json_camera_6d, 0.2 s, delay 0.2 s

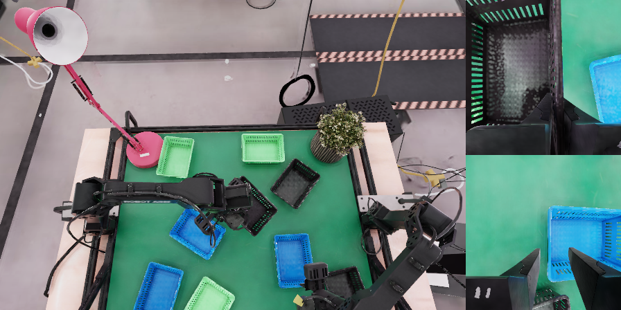R 202 386 769, -31 17 93, -6 -99 16, 29. L -14 167 845, 25 32 91, -70 71 -6, 2. Camera 967, -1 -38 -92
{"right": {"position": [0.202, 0.386, 0.769], "rotation": [-0.947, 0.009, -0.321, -0.063, -0.986, 0.157], "gripper": 0.029}, "left": {"position": [-0.014, 0.167, 0.845], "rotation": [0.672, 0.623, -0.400, -0.698, 0.714, -0.061], "gripper": 0.002}}

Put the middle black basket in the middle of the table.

{"right": {"position": [0.203, 0.390, 0.770], "rotation": [-0.953, 0.016, -0.302, -0.060, -0.989, 0.138], "gripper": 0.028}, "left": {"position": [-0.014, 0.168, 0.846], "rotation": [0.660, 0.633, -0.404, -0.709, 0.703, -0.058], "gripper": 0.000}}
